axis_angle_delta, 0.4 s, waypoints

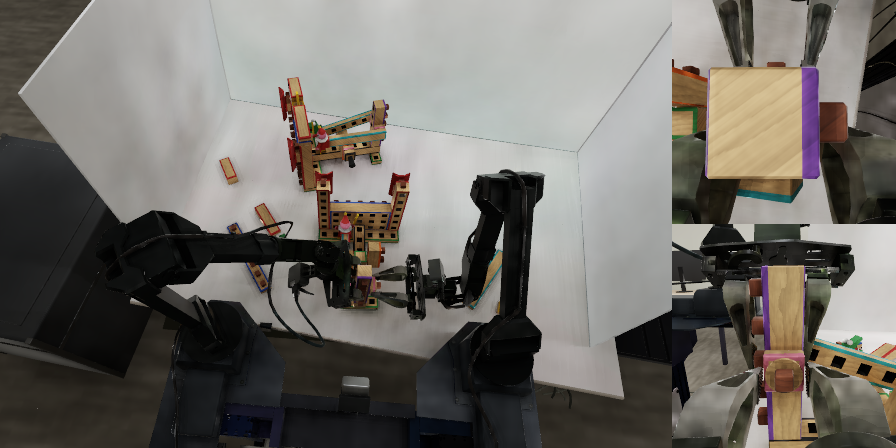R 147 -43 126, -5 100 2, 100 5 -1, 33. L 139 -5 130, 3 -49 -87, -100 -6 -1, 43. Camera -197 31 996, 50 3 -87, 7 -100 1

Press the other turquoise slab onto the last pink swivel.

right position: 0.2 0.2 -0.1; rotation: -0.53 -0.75 -0.41 1.2; gripper: 5.5
left position: 0.1 -0.2 0.2; rotation: -0.93 -0.06 0.37 0.2; gripper: 0.0
